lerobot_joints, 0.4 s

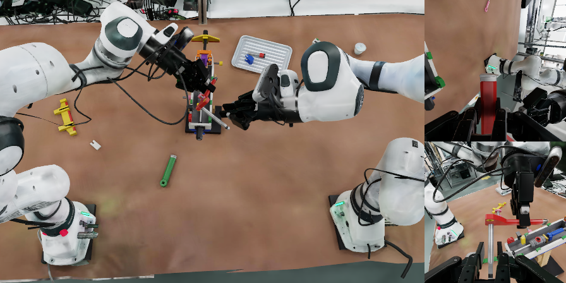R joints 68 -25 -13 -136 -134 195 134, 199 -41 432, 26 82 -51, 90 -40 -18, 24. L joints 19 -7 -59 -122 -72 108 10, 291 3 403, -43 -76 -49, -4 -53 85, 24. Camera -271 20 1221, 43 -2 -90, -4 -100 0
{"right_j1.pos": 68.2, "right_j2.pos": -25.2, "right_j3.pos": -13.4, "right_j4.pos": -136.1, "right_j5.pos": -134.4, "right_j6.pos": 195.2, "right_j7.pos": 133.9, "right_grip.pos": 27, "left_j1.pos": 19.3, "left_j2.pos": -6.8, "left_j3.pos": -58.8, "left_j4.pos": -122.2, "left_j5.pos": -71.8, "left_j6.pos": 108.3, "left_j7.pos": 10.5, "left_grip.pos": 28}

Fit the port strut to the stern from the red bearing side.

{"right_j1.pos": 68.3, "right_j2.pos": -26.2, "right_j3.pos": -13.5, "right_j4.pos": -136.8, "right_j5.pos": -134.4, "right_j6.pos": 194.9, "right_j7.pos": 133.7, "right_grip.pos": 28, "left_j1.pos": 19.3, "left_j2.pos": -6.8, "left_j3.pos": -58.8, "left_j4.pos": -122.2, "left_j5.pos": -71.8, "left_j6.pos": 108.3, "left_j7.pos": 10.5, "left_grip.pos": 0}
